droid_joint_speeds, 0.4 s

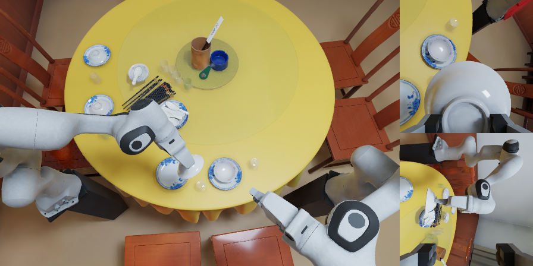R joints 61 -19 -9 -124 -80 107 49, -115 -146 568, 66 70 -28, 10 29 95, 57. L joints -34 1 1 -123 -43 139 44, 50 66 352, -38 -43 -82, -66 -50 57, 44. Camera -225 -5 1264, 39 2 -92, 1 -100 -1

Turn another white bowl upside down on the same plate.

[0.00, -0.10, -0.07, -0.05, 0.00, 0.18, 0.02, 0.24, -0.01, 0.07, 0.00, -0.14, 0.25, 0.11, 0.00, 0.62]
